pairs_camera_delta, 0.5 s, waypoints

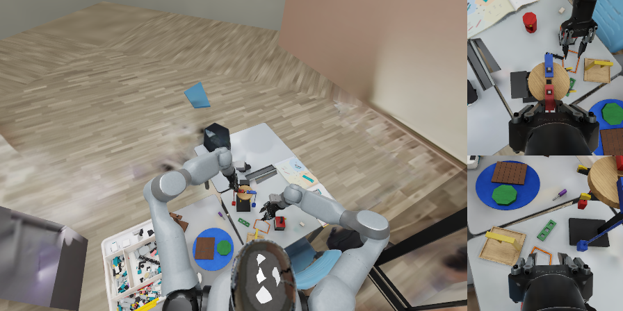R 161 355 1254, -46 56 69, -6 -80 60, 45. L 22 197 1216, 26 64 73, -8 76 -64, 18. Camera 1292, 1 -64 -77

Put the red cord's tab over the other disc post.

R: position x=+0 y=+0 z=+0 grip=+1 | L: position x=+0 y=+1 z=+1 rotation rx=+0.5 ry=-0.1 rz=-0.4 grip=+20
